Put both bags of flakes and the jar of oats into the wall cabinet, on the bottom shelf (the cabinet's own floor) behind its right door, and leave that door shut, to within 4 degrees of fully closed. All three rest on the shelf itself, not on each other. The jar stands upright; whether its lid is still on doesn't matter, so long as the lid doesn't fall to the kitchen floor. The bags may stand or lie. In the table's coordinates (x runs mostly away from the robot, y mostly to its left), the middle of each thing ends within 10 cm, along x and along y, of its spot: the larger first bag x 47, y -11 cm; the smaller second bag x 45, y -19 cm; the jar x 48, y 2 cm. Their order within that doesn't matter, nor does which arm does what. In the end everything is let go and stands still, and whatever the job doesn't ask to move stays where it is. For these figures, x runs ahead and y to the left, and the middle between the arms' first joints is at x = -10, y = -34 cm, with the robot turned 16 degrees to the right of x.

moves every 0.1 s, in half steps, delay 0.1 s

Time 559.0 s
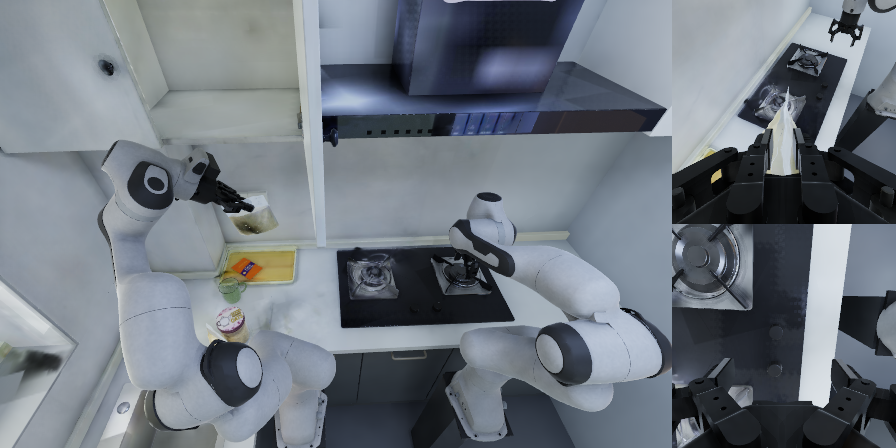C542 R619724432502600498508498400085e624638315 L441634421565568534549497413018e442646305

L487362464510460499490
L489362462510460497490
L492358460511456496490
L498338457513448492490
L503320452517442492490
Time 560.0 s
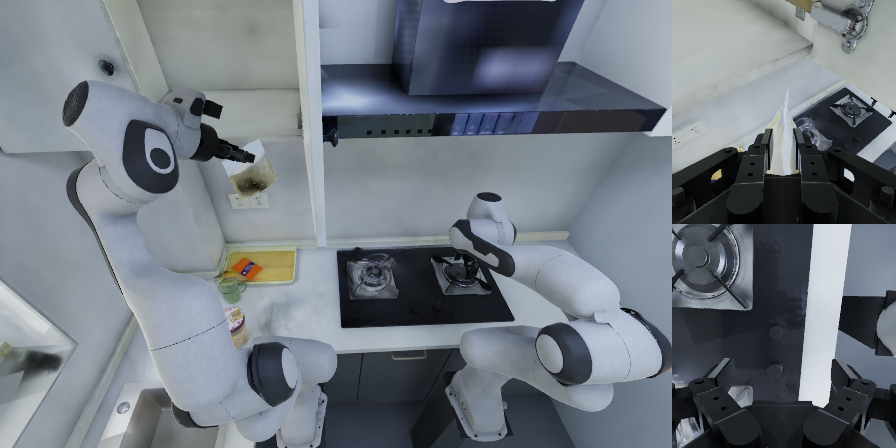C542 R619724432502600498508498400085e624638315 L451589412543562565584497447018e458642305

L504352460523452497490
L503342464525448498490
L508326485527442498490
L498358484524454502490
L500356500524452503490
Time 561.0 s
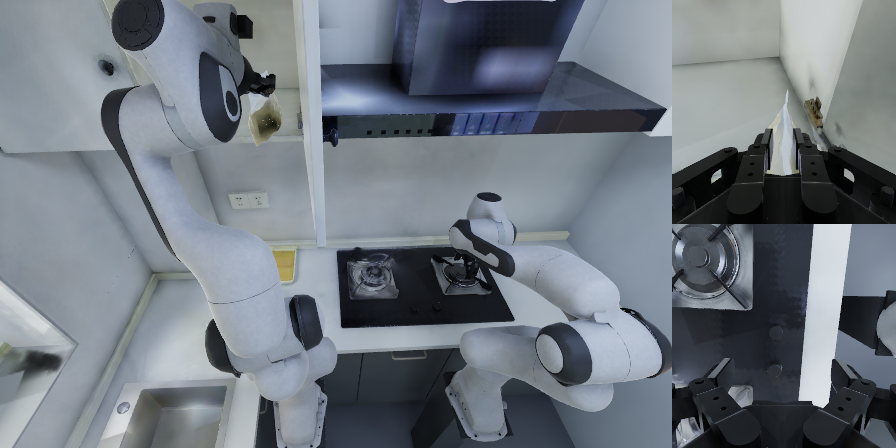C542 R619724432502600498508498400085e624638315 L462557425517553583598497482018e469632325

L482442526518482505490
L485444530518482505490
L484446510515484506490
L486448514515484506490
L487448520515484506490
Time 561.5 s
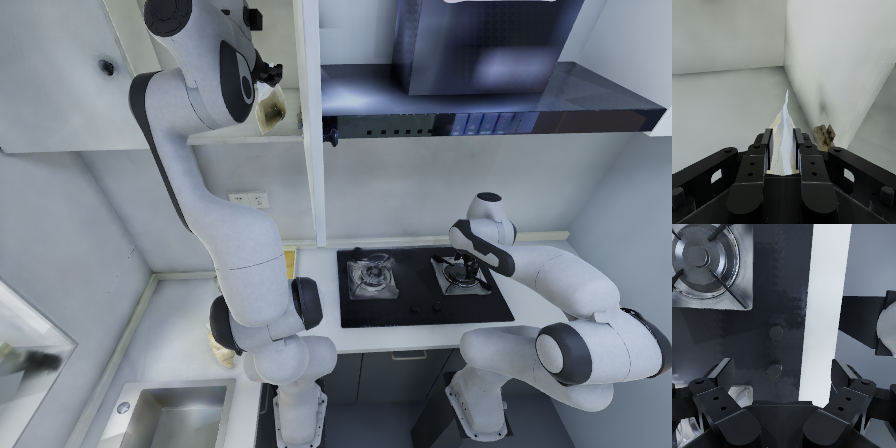C542 R619724432502600498508498400085e624638315 L463558440516553583598496483018e469630334

L487446516515484506490
L488452527515484506490
L489454533513484506490
L486448512515484506490
L486448510515486506490
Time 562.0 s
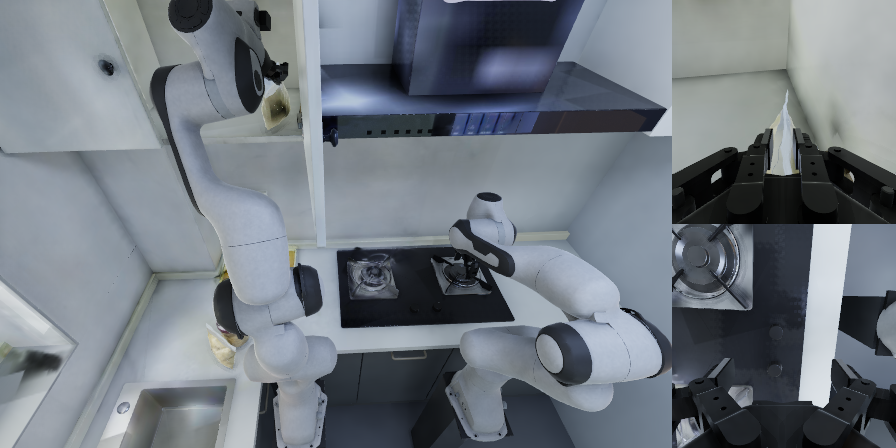C542 R619724432502600498508498400085e624638315 L464562453515555582599496484018e468630342

L486448510515486506490
L489454508513486506490
L489460508511486506490
L490460499509486505490
L489466492509486507490
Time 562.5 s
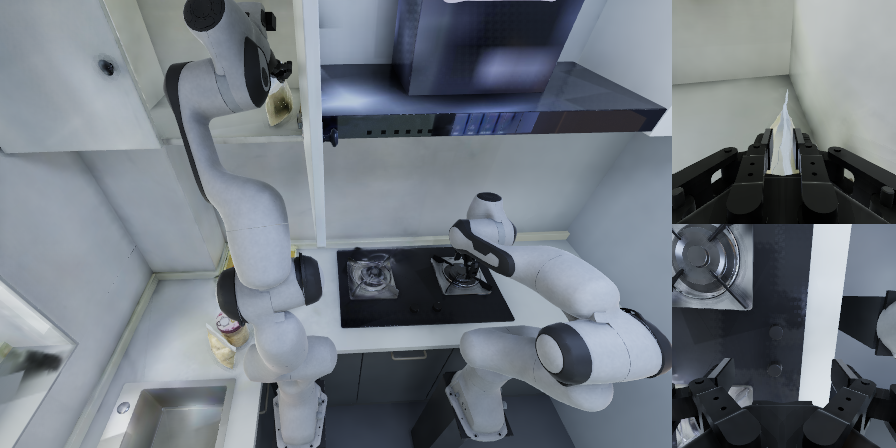C542 R619724432502600498508498400085e624638315 L465564463515556582599497484018e468630348

L488470488507486507490
L488472484507488507490
L487472480507488505490
L487478480505488505490
L487484480505488505490
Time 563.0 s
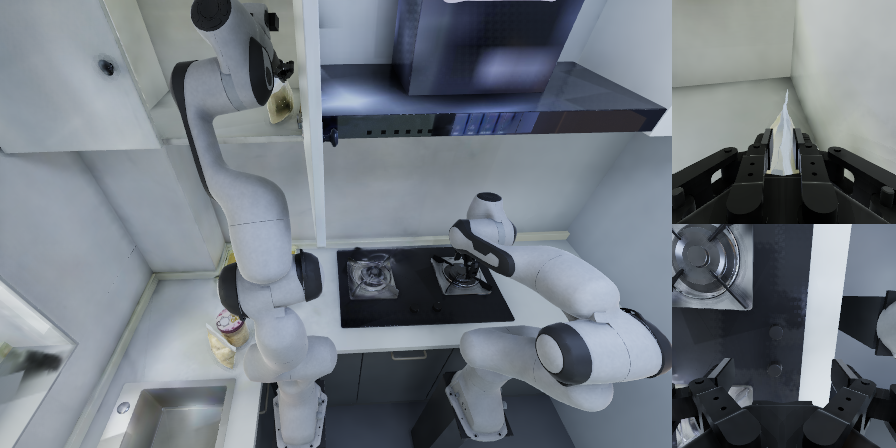C542 R619724432502600498508498400085e624638315 L465564467514556582599497485018e468630350

L487488480503488505490
L488494482503488507490
L489496480503488507490
L487496478501488506490
L488496474501490504490
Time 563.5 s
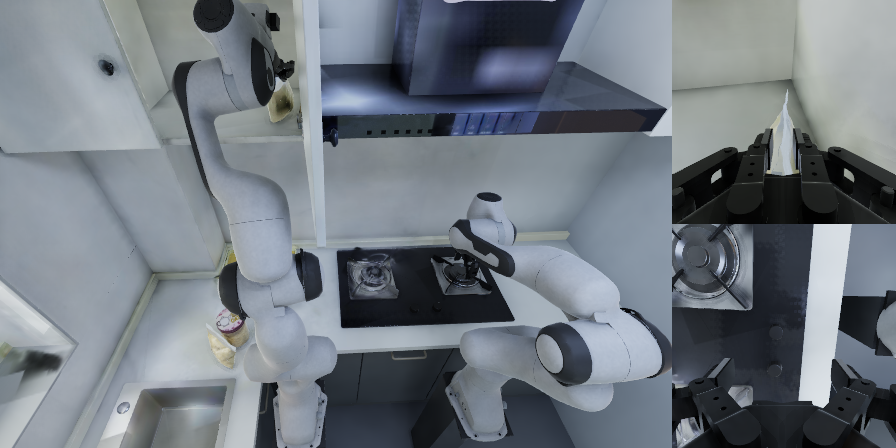C542 R619724432502600498508498400085e624638315 L465564468513555582599498485018e468630351

L486496472501490504490
L486496472501490504490
L486496470501490504490
L486496470501490504490
L486496470501490504490
L487496468501490504490
L487496468499490504490
L487496468499490504490
L487496468499490504490
L487496466499490504534
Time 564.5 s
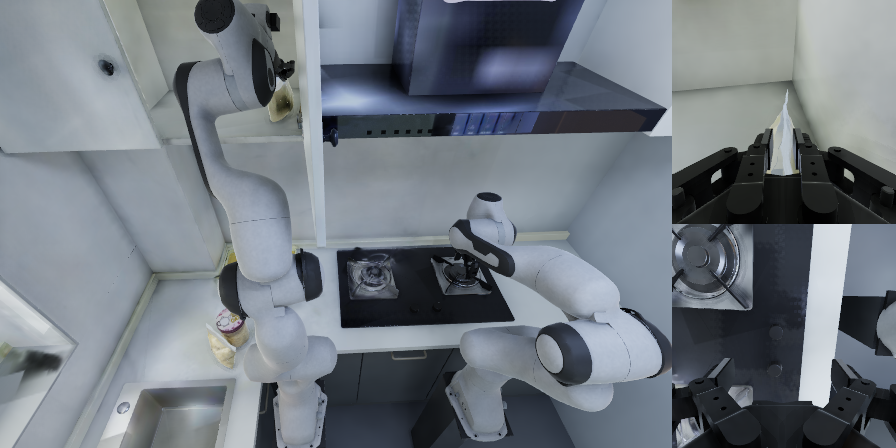C542 R619724432502600498508498400085e624638315 L465565469513555583599498486018e468630351

L487494466499490504534
L487494464499490504534
L485494463501490506523
L481486435501490506510
L478474402503490507500
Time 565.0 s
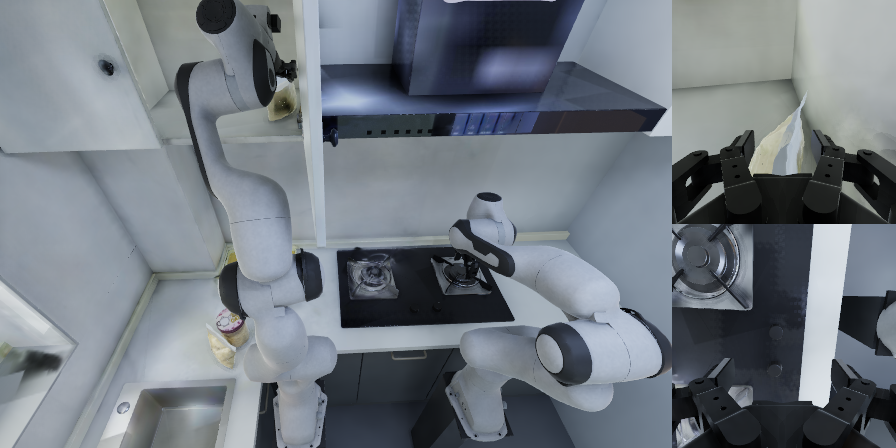C542 R619724432502600498508498400085e624638315 L466566469514556582599497486052e468630350

L477468394503490507500
L472460371505490507500
L471456354507490507500
L471454342509490505500
L473458367511490506500
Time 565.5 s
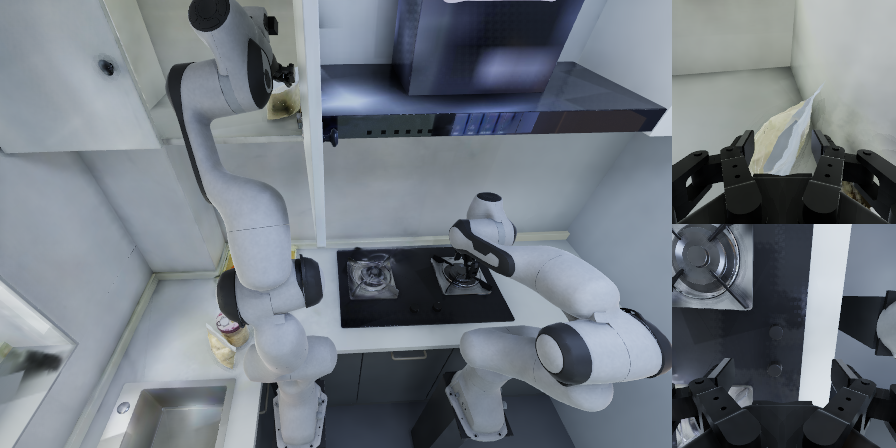C542 R619724432502600498508498400085e624638315 L465566460513558580599497486052e469630346

L476462387511490506500
L472474387509490507500
L466482376509490507500
L458486358509488509500
L459484365509490509500
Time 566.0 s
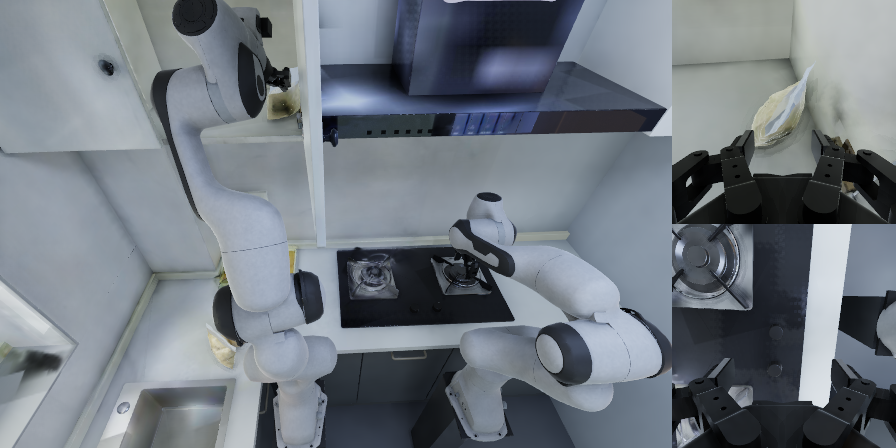C542 R619724432502600498508498400085e624638315 L463565448513558580599496487052e469630336

L448502369508486511500
L437518382510484512500
L425534388510482514500
L434526401512484512500
L432532411512482514484
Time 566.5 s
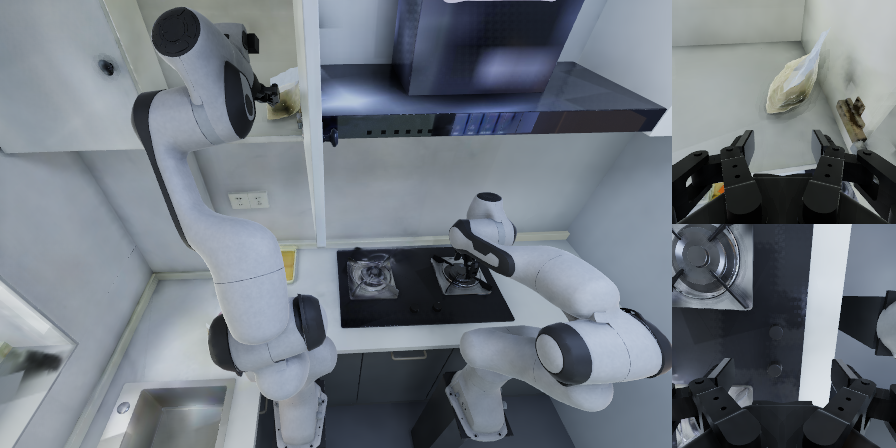C542 R619724432502600498508498400085e624638315 L456570436509559580600497490052e470633323

L429536419512480514484
L422544424512478516485
L432534429512482516500
L433538432512482516500
L431540433514480518500
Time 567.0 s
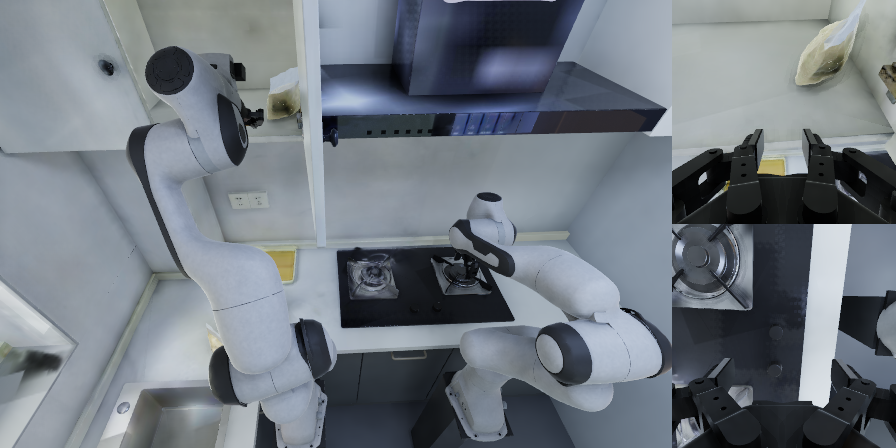C542 R619724432502600498508498400085e624638315 L446581432502560580600500497036e473637311

L426546437513478520500
L439534436512480518500
L442538439511480520500
L442542443511478520500
L439548447511476522500
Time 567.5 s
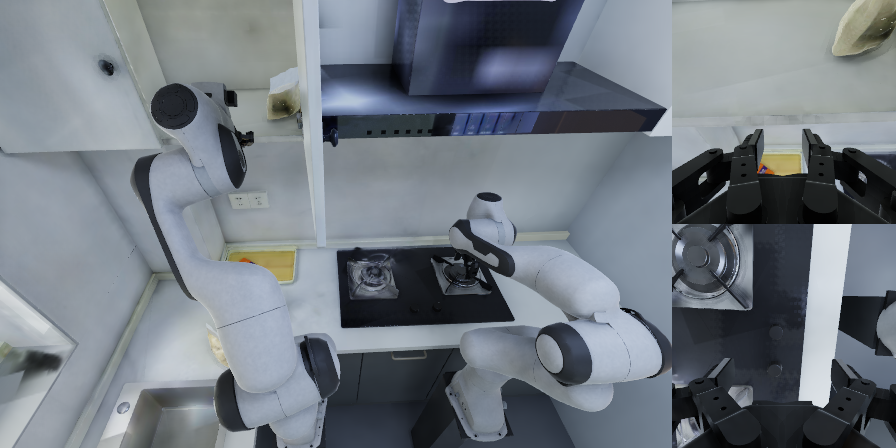C542 R619724432502600498508498400085e624638315 L437594431493560580600504506036e476641304

L449536446511480522500
L455540449511478524500
L457542449510478526500
L458550453510476528500
L467534453508478525500e557548454
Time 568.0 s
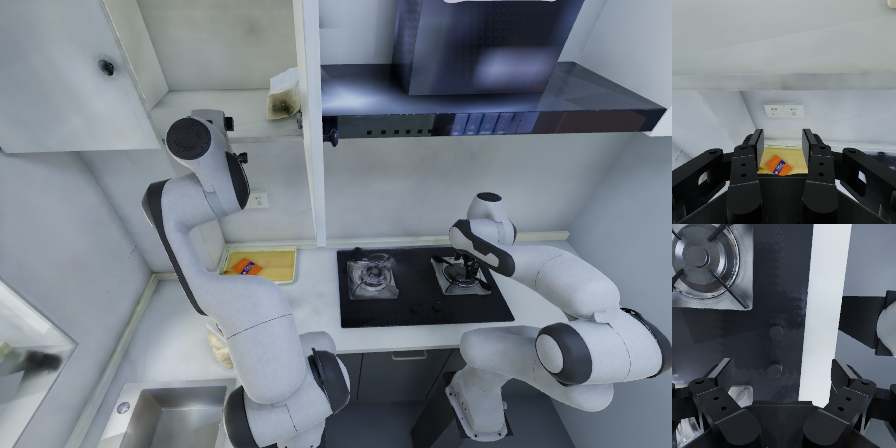C542 R619724432502600498508498400085e624638315 L428608432482560578598510515036e481645299

L472538455508476527500e563548459
L474540458506474529500
L475548462506472531500
L483532463506476527500
L489534464506476529500
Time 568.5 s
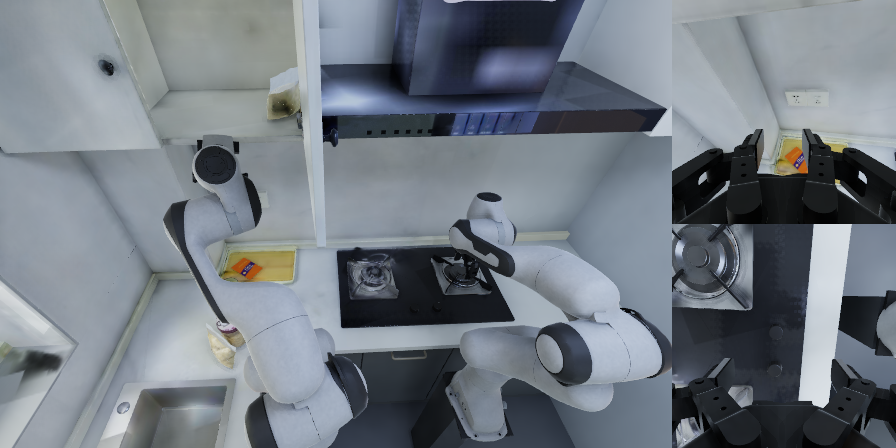C542 R619724432502600498508498400085e624638315 L422624433468561573595520525036e490649297

L491534466506474531500
L492542471505472533500
L496528469506476529500
L502530470504476531500
L504530472501474533500
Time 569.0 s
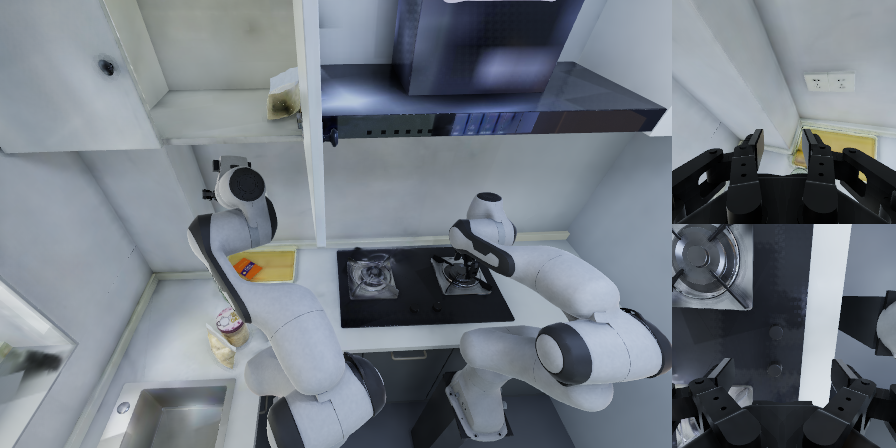C542 R619724432502600498508498400085e624638315 L419640434454560565589530535036e498651298

L506536475501472535500
L508520475503476533500
L510522475501476533500
L511526477499476534500
L513532480497476536500
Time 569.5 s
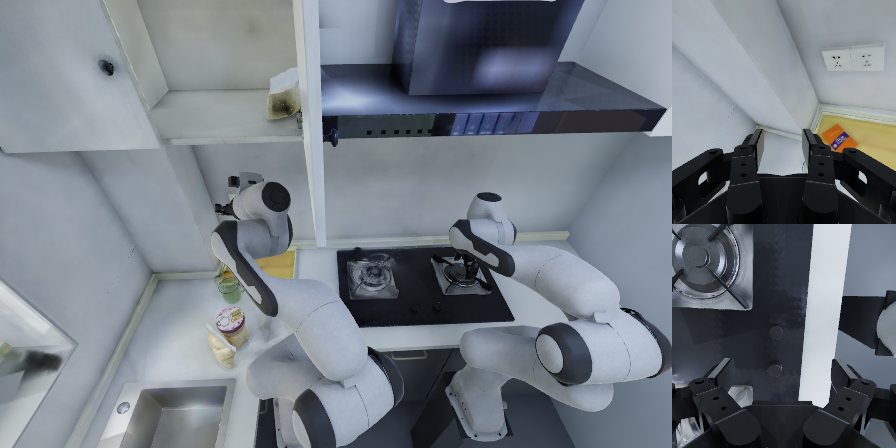C542 R619724432502600498508498400085e624638315 L419655435441560554580541543036e509654301

L513516482499480534500
L515518482499480536500e579558516
L515520482496480538500
L517528482494478540500
L515512482497482536500
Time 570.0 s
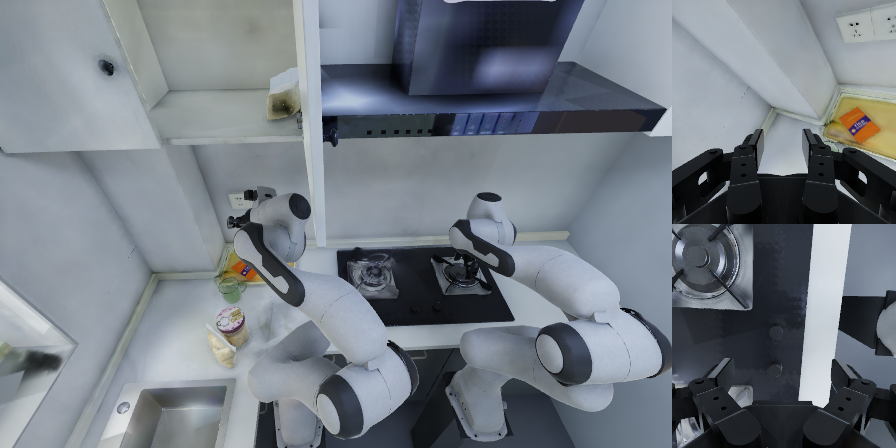C542 R619724432502600498508498400085e624638315 L421671436429558540570553548036e518657307

L517512482497482536500
L516516484494482538500
L520526485490480539500
L516508484493484535500
L517510482491484537500
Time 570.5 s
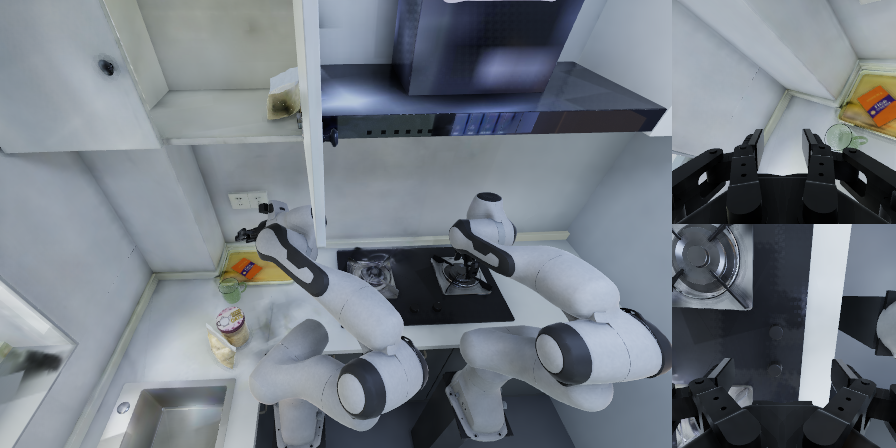C542 R619724432502600498508498400085e624638315 L423686435420554526559564549036e527662314

L515512482489484537500
L519522483486482538500
L514502486491488535500
L514504488491488537500
L512510486487488536500
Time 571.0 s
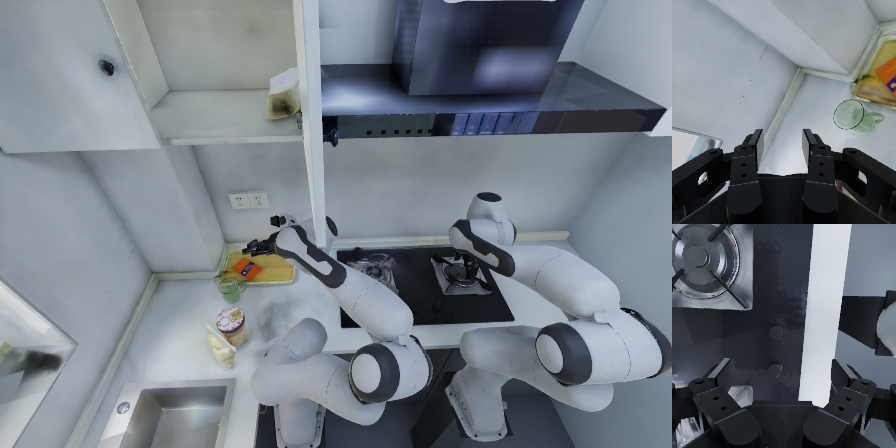C542 R619724432502600498508498400085e624638315 L426700433413548511547575546036e532665319

L514524484484486540500
L516532484480484540500
L514538486480486540500
L514540490478486537500
L513544492477486533500
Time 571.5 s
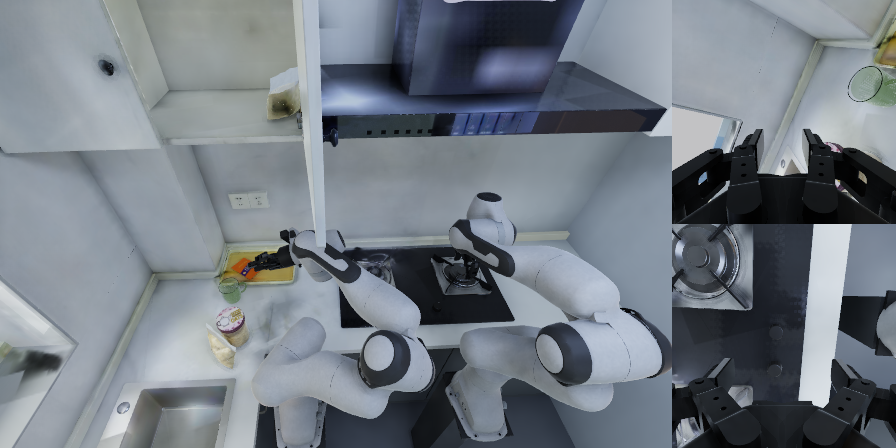C542 R619724432502600498508498400085e624638315 L428714427407536494531587538036e537669325

L515550494478486529500
L518554501478488525500
L520558503478488523500
L520564503479486519500
L520568501479486519500
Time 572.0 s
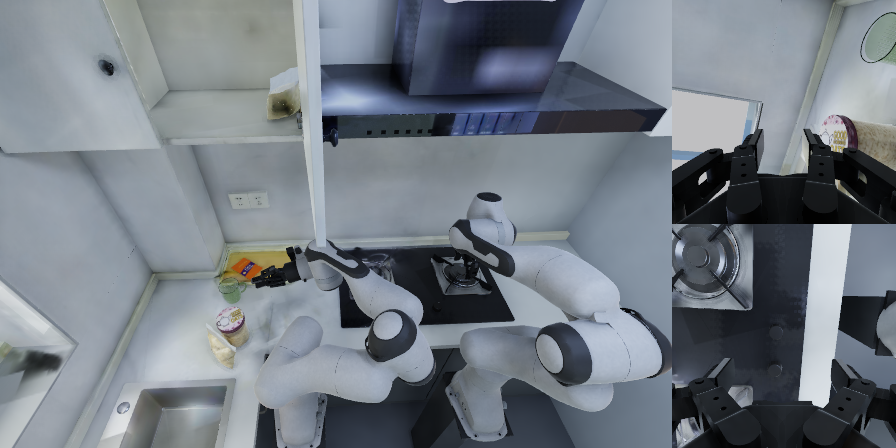C542 R619724432502600498508498400085e624638315 L429728421404520479515596523036e541673335

L517546509486490514500
L513548508486490514500
L512552504486490514500
L510562499484490516500
L508554503488492514500
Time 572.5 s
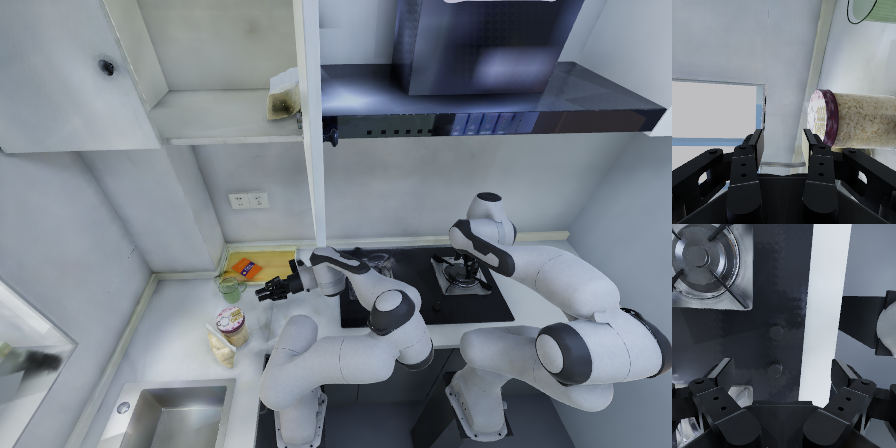C542 R619724432502600498508498400085e624638315 L430742417406510468508599509036e543675347

L503548508492496513500
L498536512494498513500
L496528514496498514500
L496522516498500514500
L493516517500502514500
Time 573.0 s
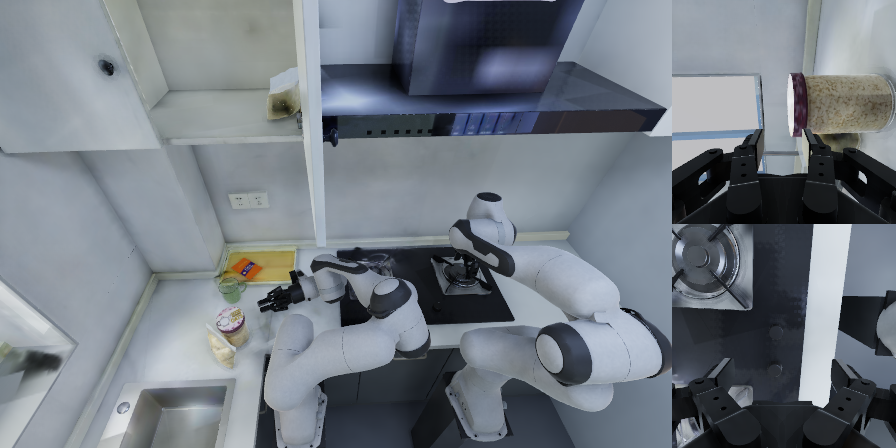C542 R619724432502600498508498400085e624638315 L431754413408507462506600501036e544679357

L493508519500502514500
L493504521500504514500
L491502523502504516500e521558509
L491502523502504516500e521562509
L488502525502504516500
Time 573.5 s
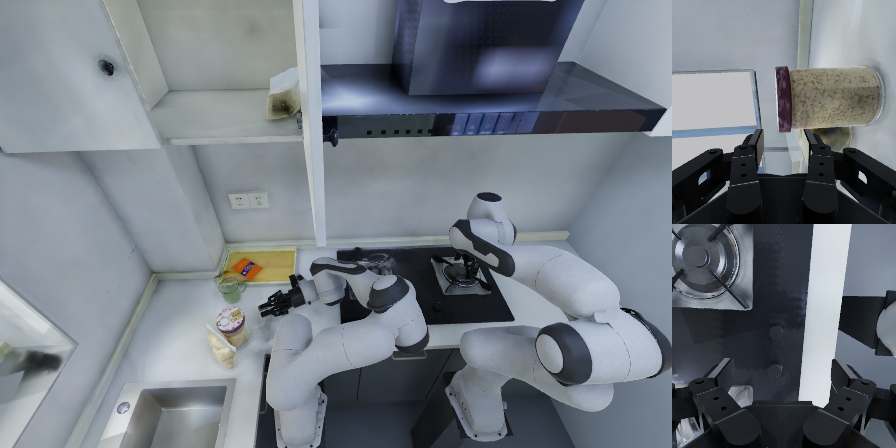C542 R619724432502600498508498400085e624638315 L431759412409507460507600500036e544680360

L488498527499506518500
L488492529500506516500
L488490529502506516500
L490486529502506514500
L490486529502506514500
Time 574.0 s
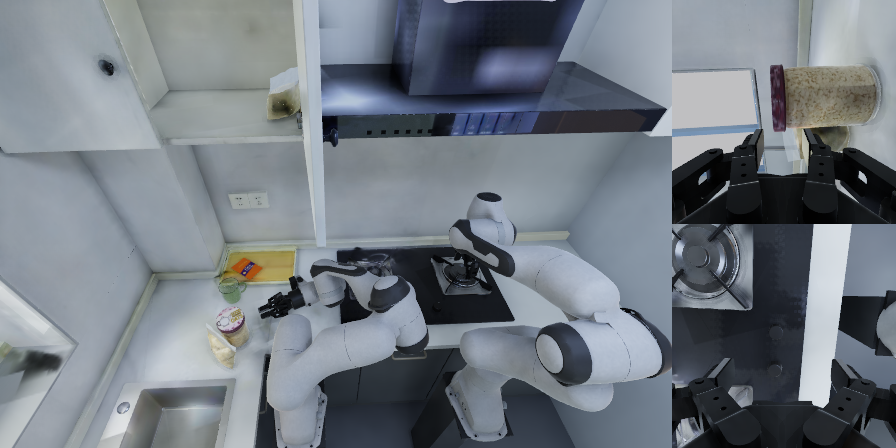C542 R619724432502600498508498400085e624638315 L431761411409505460506600499036e545683362

L490486529502506514500
L490486525502506514500
L489488519500504512500
L490490511501504510500
L493492503499502506500
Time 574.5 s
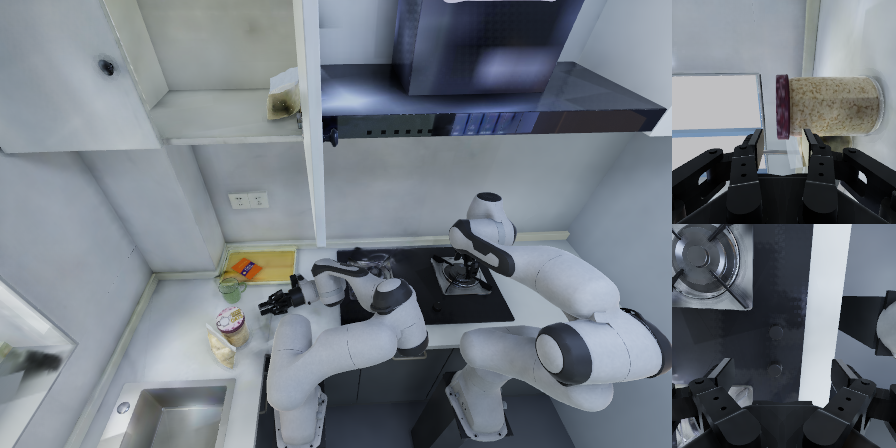C542 R619724432502600498508498400085e624638315 L430760415408501462502600500036e546686362

L498496500
hold
L504500499
L504500499
L504500499
L482504487
L463506478
L455508475
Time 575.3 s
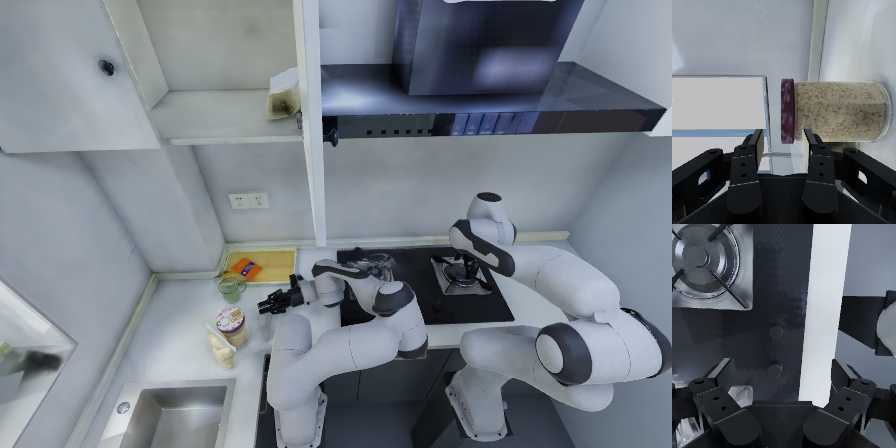C542 R619724432502600498508498400085e624638315 L429759415407499462499600500036e547690362

L447508472
L449506474
L455506479
L460502482
L469500489
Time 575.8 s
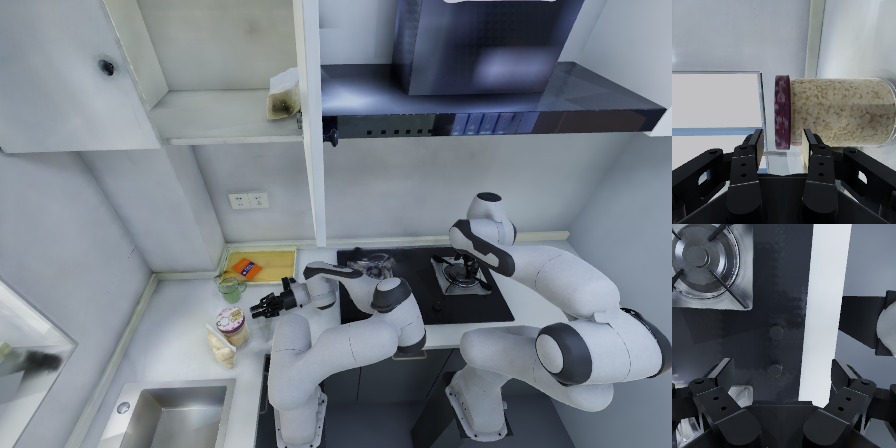C542 R619724432502600498508498400085e624638315 L422761411408501460501600500036e546690365

L473498492500506502500
L473498494499506504500
L469496491497506504500
L467496491497506504500
L467496491497506504500
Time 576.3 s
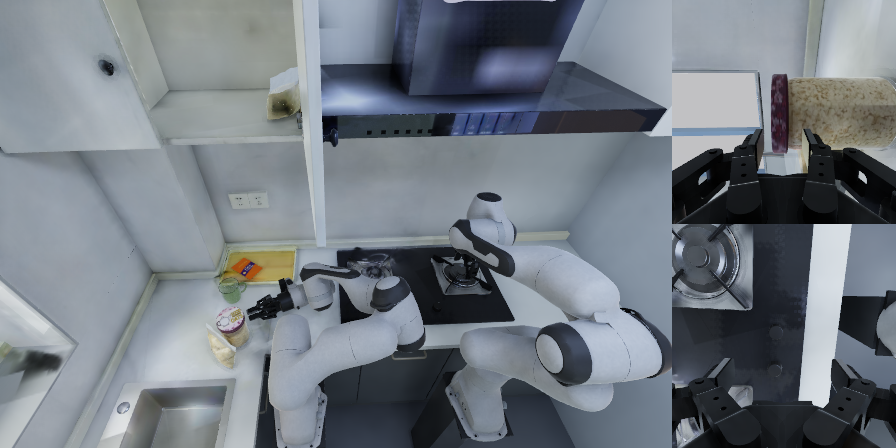C542 R619724432502600498508498400085e624638315 L419761410408502460501600501036e546690366

L473496494497506504500
L478494497497506504500
L482494499497506504500
L484494500497506504500e507520495
L484494500497506504500
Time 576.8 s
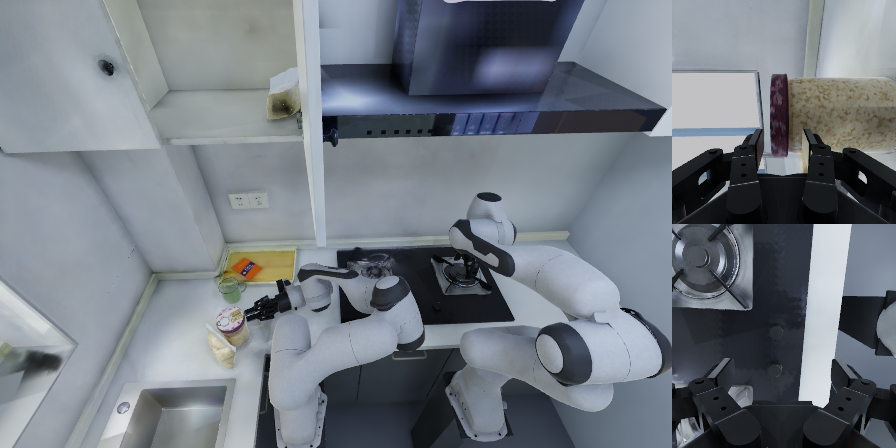C542 R619724432502600498508498400085e624638315 L417761409408502460501600501036e546690367

L484494500497506504500
L486494498497504504500
L490494499
L496496499
hold
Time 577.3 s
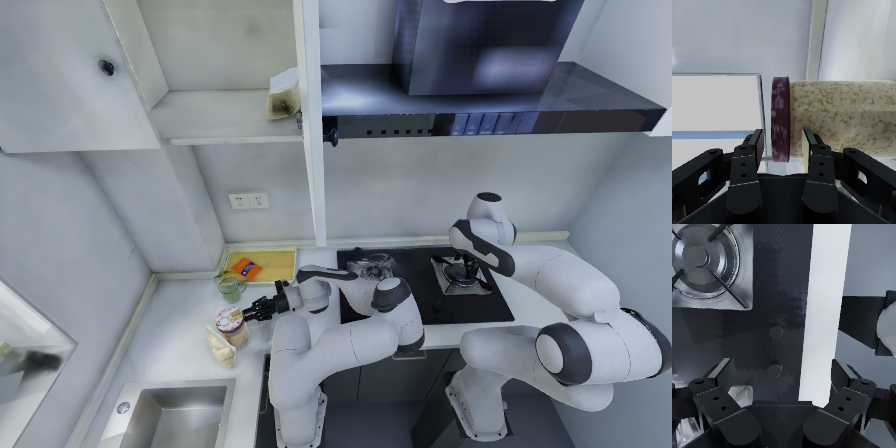C542 R619724432502600498508498400085e624638315 L415761409408500462500600500036e547692367

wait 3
L498498498
L494498497
L492498497
L490498497
L490498497
L490498497
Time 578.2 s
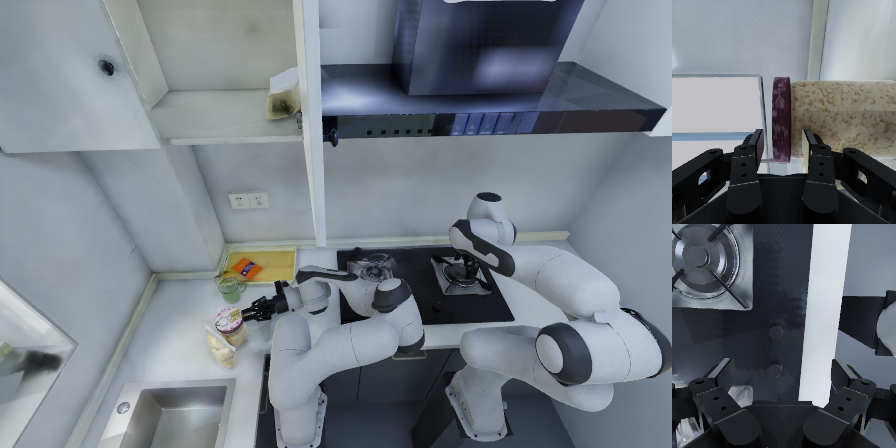C542 R619724432502600498508498400085e624638315 L414761408407499462499600500036e547693367

L492498497500500500464
L492500497500500500464
L494500499500498500466
L494500499500498498482
L496490499500498498483
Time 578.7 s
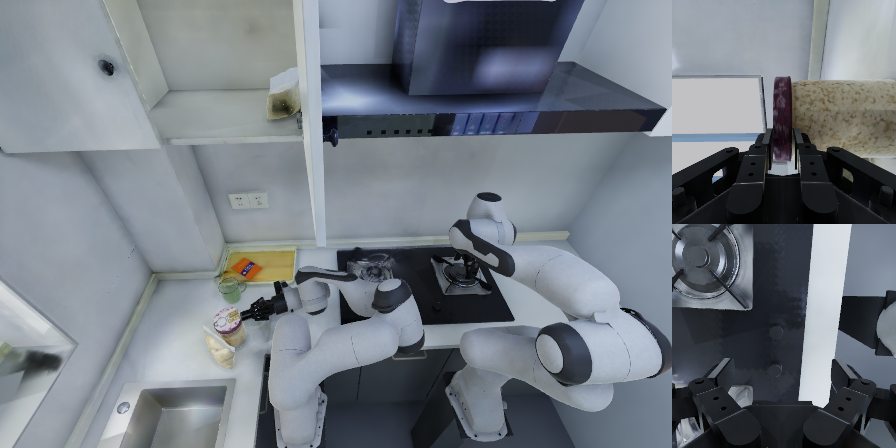C542 R619724432502600498508498400085e624638315 L414760408407499463499600500017e547693367

L496480499500498498483
L496464499500498498483
L498448498
L501428496
L503414494
